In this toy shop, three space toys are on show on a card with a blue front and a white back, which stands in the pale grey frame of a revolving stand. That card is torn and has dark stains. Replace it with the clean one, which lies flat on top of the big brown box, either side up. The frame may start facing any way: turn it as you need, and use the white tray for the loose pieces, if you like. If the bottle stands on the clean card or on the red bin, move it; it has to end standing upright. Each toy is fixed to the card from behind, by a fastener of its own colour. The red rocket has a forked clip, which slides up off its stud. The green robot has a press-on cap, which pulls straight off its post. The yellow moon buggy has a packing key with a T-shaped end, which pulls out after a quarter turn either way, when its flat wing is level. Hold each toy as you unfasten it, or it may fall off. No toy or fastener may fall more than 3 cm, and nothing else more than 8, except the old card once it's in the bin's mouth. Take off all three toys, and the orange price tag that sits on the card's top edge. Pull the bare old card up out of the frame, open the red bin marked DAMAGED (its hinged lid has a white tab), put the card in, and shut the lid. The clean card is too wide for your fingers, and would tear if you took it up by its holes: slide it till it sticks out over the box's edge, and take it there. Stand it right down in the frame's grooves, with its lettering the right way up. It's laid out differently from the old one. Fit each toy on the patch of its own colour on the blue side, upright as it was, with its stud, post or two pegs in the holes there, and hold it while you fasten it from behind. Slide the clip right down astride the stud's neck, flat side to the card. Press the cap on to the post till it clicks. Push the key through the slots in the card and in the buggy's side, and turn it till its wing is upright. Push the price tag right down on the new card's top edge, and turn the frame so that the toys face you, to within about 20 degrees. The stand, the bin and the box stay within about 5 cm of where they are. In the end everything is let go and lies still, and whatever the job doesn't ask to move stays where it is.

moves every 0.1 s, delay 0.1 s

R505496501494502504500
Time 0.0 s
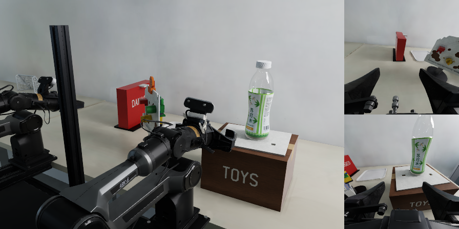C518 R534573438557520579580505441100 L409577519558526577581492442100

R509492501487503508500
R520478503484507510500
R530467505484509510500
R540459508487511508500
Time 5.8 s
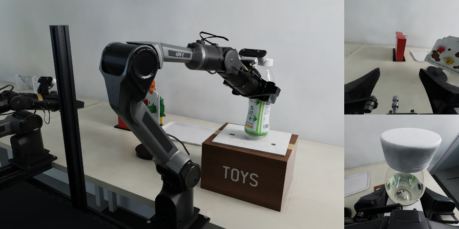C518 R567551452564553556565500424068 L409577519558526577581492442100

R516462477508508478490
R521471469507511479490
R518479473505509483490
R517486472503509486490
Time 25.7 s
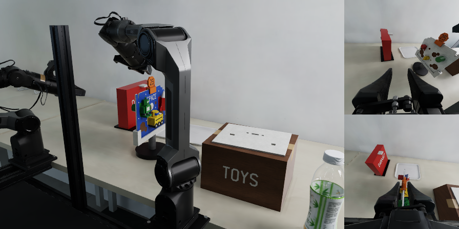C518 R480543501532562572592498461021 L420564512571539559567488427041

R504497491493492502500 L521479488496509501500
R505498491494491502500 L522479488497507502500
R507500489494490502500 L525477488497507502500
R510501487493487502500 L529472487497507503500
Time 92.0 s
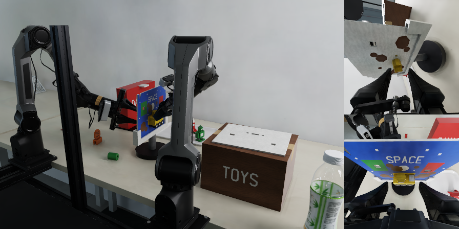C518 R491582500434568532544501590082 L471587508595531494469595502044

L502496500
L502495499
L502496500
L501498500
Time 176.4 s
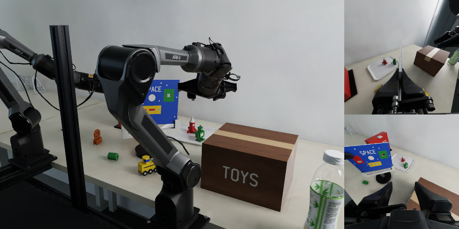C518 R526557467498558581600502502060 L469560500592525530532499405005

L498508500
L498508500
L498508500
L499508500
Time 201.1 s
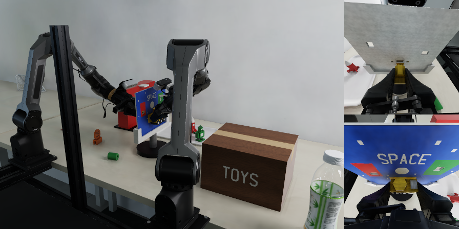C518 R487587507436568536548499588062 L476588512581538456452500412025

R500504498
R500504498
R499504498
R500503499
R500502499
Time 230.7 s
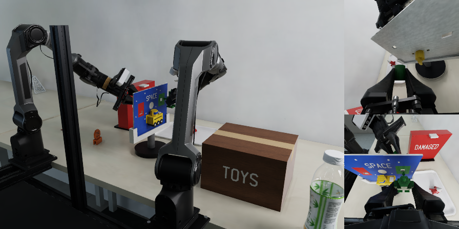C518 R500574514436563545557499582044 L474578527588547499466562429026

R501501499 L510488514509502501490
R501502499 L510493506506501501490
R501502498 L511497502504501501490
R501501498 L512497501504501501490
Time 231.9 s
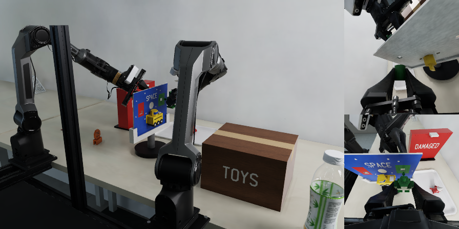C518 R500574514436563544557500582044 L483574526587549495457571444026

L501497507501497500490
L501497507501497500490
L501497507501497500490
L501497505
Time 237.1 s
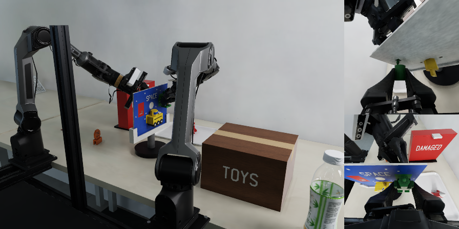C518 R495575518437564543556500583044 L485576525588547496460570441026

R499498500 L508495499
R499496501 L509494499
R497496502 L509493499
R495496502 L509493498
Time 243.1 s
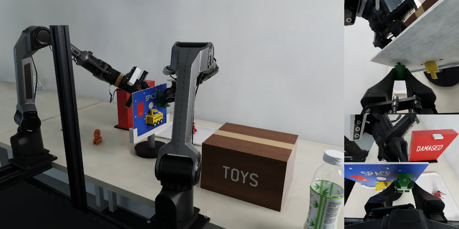C518 R494575517436564543556501583044 L486575524588547495459571442025

L504499501
L503499501
L503499501
L503499501
L502499501
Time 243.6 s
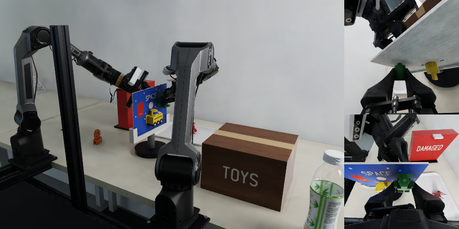C518 R494575517436564543556501583044 L486575524588547496460571442026

L502500501
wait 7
R500500502 L500501502
R500500503 L500501502
R499500503
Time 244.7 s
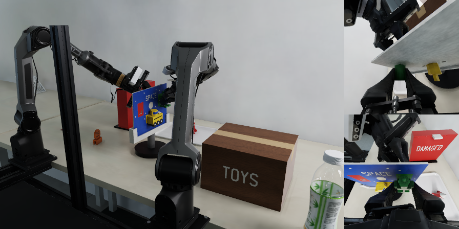C518 R494574517436564543556500583044 L487574524589546496460571442026

R498500503
R497500503 L499501501
R496500504
R496500504 L499501501
R496501504 L498501501
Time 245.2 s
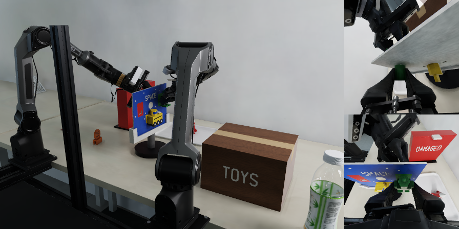C518 R494574518436564543557500583044 L487574524589546496460571442026

R496501504
R497500503
R497500502
R497501502
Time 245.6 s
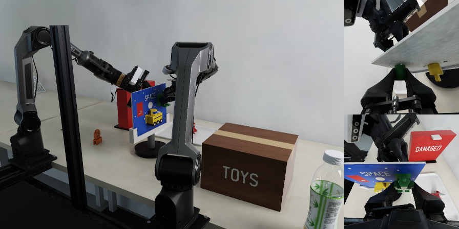C518 R494574519437564544557500582044 L487574525589546497461571442026

R497501502
R498500502
R498500501 L500501498
L500501498
R500500500 L500500500
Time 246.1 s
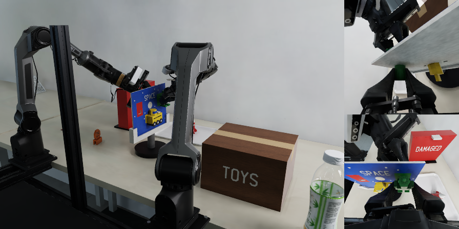C518 R494574519437564543556500583044 L487574525589546497461571442026

hold
hold
hold
hold
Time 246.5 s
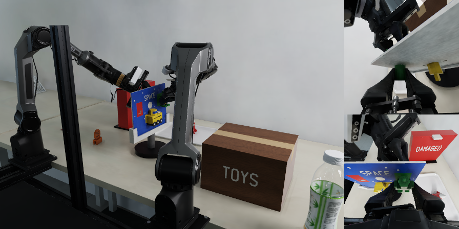C518 R493574519437564543556500583044 L487574525588546496460571442026

R500499499 L501499498
L501499496
R499499499 L502499496
R498499500 L502499497
R497499500 L503499496
R497499501 L504499495
R496499501 L505499495
R496499502 L505499495
R495499502 L505499495
R494499502 L505499495
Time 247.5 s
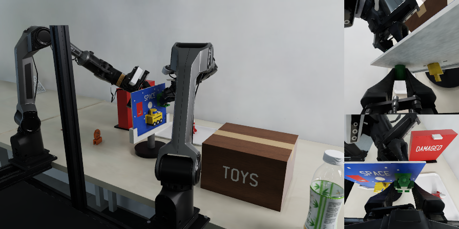C518 R493575519437564543557500582044 L487575525588547497460571443026

R494499502 L505498495
R494499502 L505498495
R495499501 L504499496
R496499500 L502499496
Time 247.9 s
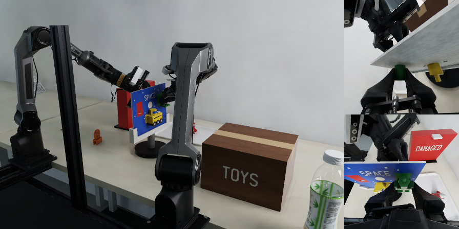C518 R494575519437564543557501582044 L487575525588547497460571442026

R496499500 L502498496
R495499500 L502499496
R496499500 L502499496
R496499500 L502499496
R496499500 L502499496
R496499500 L502499496
R496499500 L502499496
R496499500 L502499496
R498499498 L501499497
R501499496 L500499498
R501499496 L499499498
R501499497 L499499498
R501500497 L500499498
R501500497 L500499498
R501499497 L499499498
R501499497 L500499498
R501499498
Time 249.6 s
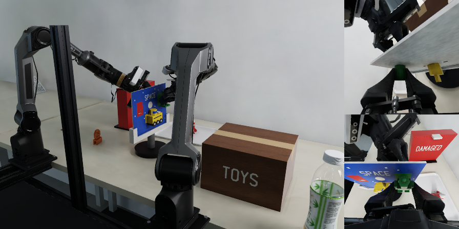C518 R494575519437564543557500582044 L487575525588547497460571442026

hold
hold
hold
hold
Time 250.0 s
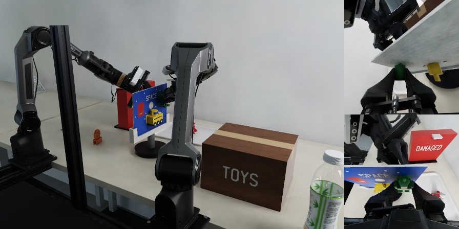C518 R494575518437564543557500582044 L487575524588547497460571442026

R502500499 L497499501
R502500498 L496500503
R502500498 L496500502
R501500498 L496500502
L496500503
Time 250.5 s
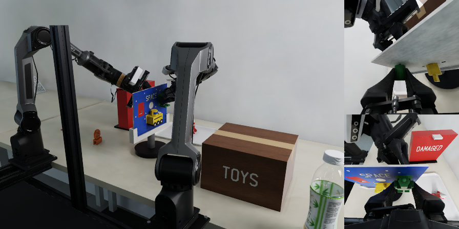C518 R493575518436564543556500583044 L487574524589546496460571442026

L497500503
L497500503
L497501504
L497501504
L498500503
L498500502
L498501502
L499501502
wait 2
R501501501 L500501502
L500501502
R500501502
R499501502
R498501502 L500501501
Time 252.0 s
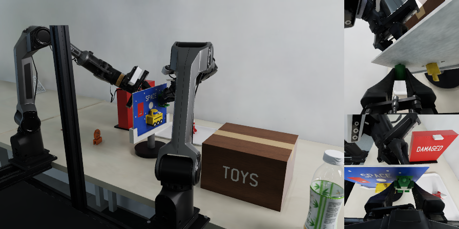C518 R493574518436564543556500583044 L487574524589546496460571442026

R497501503 L501501500
R496500504 L502501500
R495500504 L503501499
R495500505 L504501498
R495500505 L505501497
R494500506 L506501497
R494500505 L506501497
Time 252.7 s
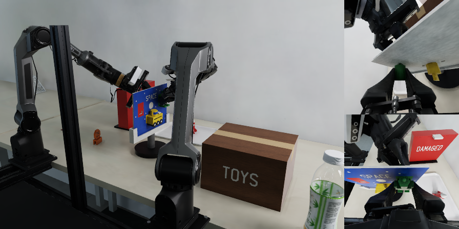C518 R493574518437564543557501582044 L487574524589546496460571442026

R494500505 L505500496
R495500504 L503500497
R496500503 L502500498
R496500503 L502500498
R496500503 L503500498
R496500503 L503500498
R496500503 L502500498
R496500503 L503500498
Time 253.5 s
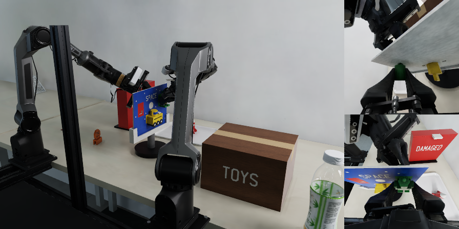C518 R493575518437564543557500582044 L487574524588547497461571442026

R496500502 L503500497
R497500501 L503500497
R497500501 L503500497
L502500498
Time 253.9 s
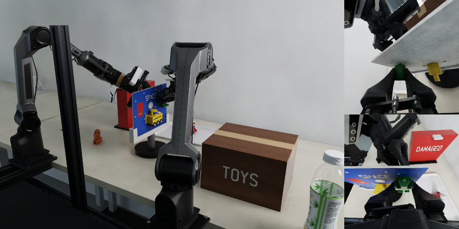C518 R492575519437564543556500583044 L487574524588547497460571442026

hold
hold
hold
hold
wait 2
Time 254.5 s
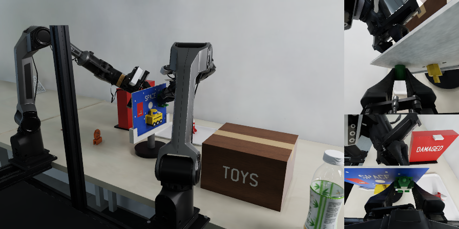C518 R492575519437564543556500583044 L487575524588547497460571442026

hold
L501499499
R499500500 L502499497
R498500501 L504499496
R496500501 L504499495
R495500501 L505499494
R493500501 L506499492
R493500501 L505499492
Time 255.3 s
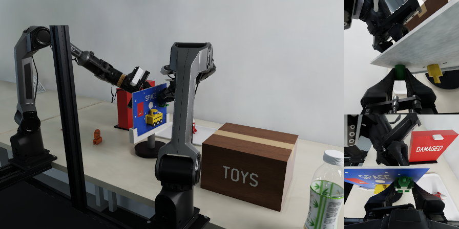C518 R492575519437564543557500582044 L488575524588547498461571442026

R493500500 L504499493
R494499499 L502499495
R496499499 L501499497
R498500499 L500499498
R500500499 L499499500
hold
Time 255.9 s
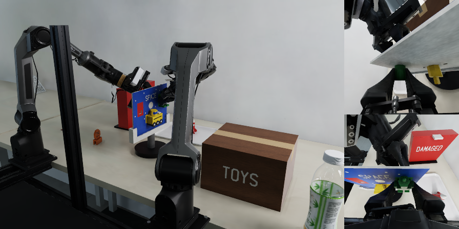C518 R492575519437564543557500582044 L488575524588547498461571442026

hold
hold
hold
hold
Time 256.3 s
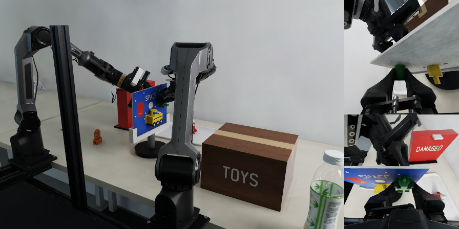C518 R492575519437564543557500582044 L488575524588547497461571442026

hold
hold
R500500499500501500516 L499499499500500500520
R500500499500501500516 L499499499500499500520
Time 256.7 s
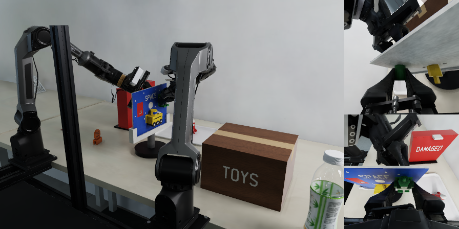C518 R492575519437564543557500582044 L488575524588547497460571442027

R500500499500500500513 L499499500500499500516
R502502499
R503502498 L499500502
R502502498 L499500502
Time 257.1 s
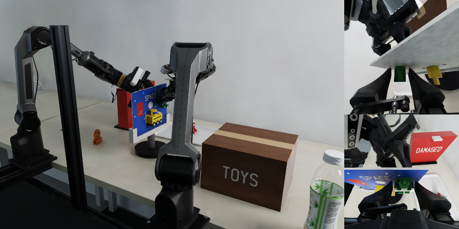C518 R492574519436563544557501582058 L488575523589546496460571442045

R502502498 L499500502
R502502499 L499500502
R501502499
R511496492 L485496505
R522490485500501500500 L472492508501499501500
R525487482 L468492508
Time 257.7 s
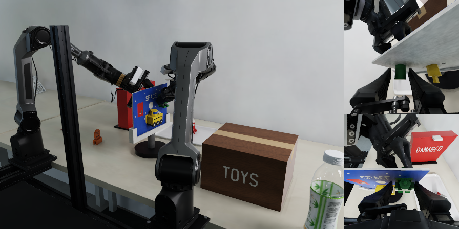C518 R493574518437564544557500582058 L486573524589546498461572442045

R531495484497508500500 L464496509506494502500
R535505487494514500500 L461500509510489503500
R539515492492518501500 L458505512512486505500
R542520498492519501500 L460509516512485507500
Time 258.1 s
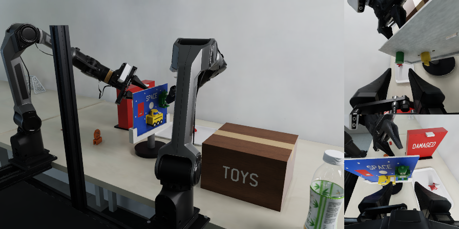C518 R503572513441565547563502577058 L474571527588548508464575444045

R539519501494517501500 L465510516510486507500
R537521505495515501500 L465512515509487507500
R537526509494514502500 L464514516508487508500
R538530511493514502500 L463516516507487508500
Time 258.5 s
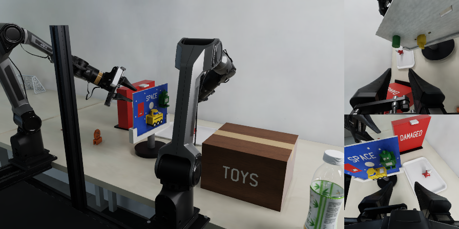C518 R513576513449568553575505566058 L464573530582551524467579448045

R536531517494513501500 L462518517506487509500
R534530523496512500500 L461520517506487510500
R531528526497511499500 L462520516506487511500
R525527531498509499500 L462520516505488512500
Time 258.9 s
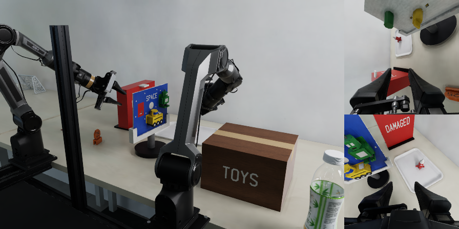C518 R524588518455571554583511555058 L450579536571557541467579449045

R520527535499507499500 L461521516504488512500
R515526537500506498500 L461521515503488512500
R508523539502505498500 L462521515503488513500
R500521541503503497500 L463521514502489514500
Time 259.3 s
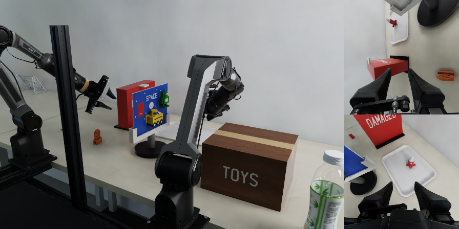C518 R531597528461573557587510548058 L439585540558563552464577447045

R496519542503502497500 L463520515501489514500
R492516542504503497500 L463521514500489515500
R489514542505504497500 L462522514499489515500
R488512541505505497500 L463524512498490516500
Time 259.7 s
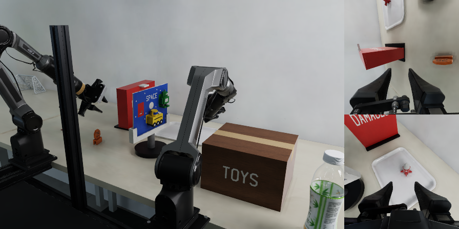C518 R530602540464572559588505547058 L429589544545567560462574445045

R492508528503504498500 L462526512496490518500
R498504514502503499500 L460527513495489519500
R501501506 L467522511496491516500
R505500504 L468519513496491516500
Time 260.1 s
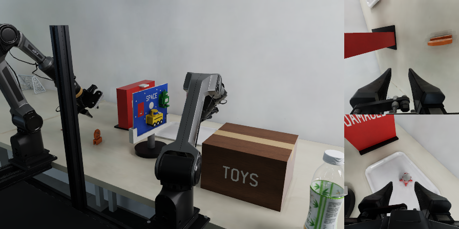C518 R524606549468571562589501545058 L415597548522575562456564437045

R504501503 L466519515496491518500
R504501503 L474515513497493515500
R504500503 L472515512496493516500
R503500502 L469517514494492518500
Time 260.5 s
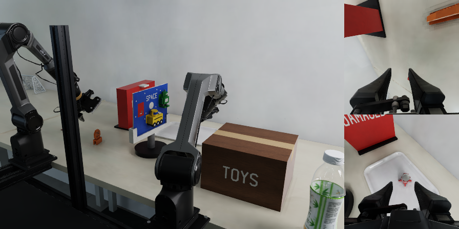C518 R525606550468571563589500545058 L406602552504580560453554430045

R502499501 L465518515493491522500
L466517514492491522500
L475512509494494516500
L478511508494495515500
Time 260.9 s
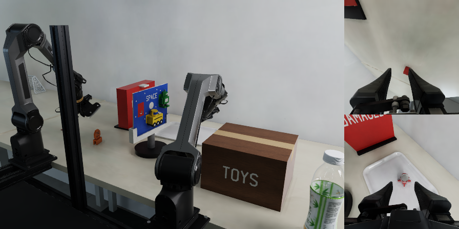C518 R526606550469571563590500544058 L397607556482582554451540422045

L480510507493496515500
L480509507493496515500
L485507505495497512500
L487506504495498511500
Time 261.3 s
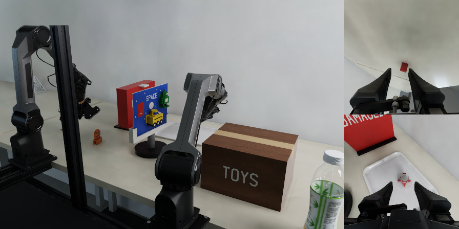C518 R526606550469571563590500544058 L391609558468582548451528418045

L488506504495498511500
L488506504494498512500
L488505504494498513500
L490504503495499510500
